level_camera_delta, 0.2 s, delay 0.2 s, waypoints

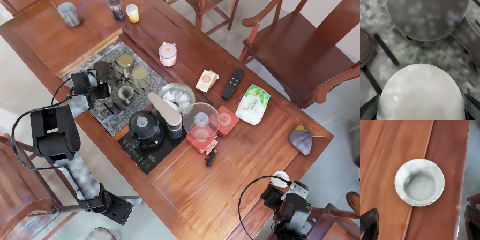R 373 820 17, 36 72 60, 86 0 -51, 82. L -382 892 476, -7 77 64, 99 -3 14, 73. Camera 896, 0 94 34, 100 0 0

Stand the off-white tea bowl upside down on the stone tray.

R499499501500499500501 L492511495500498504490
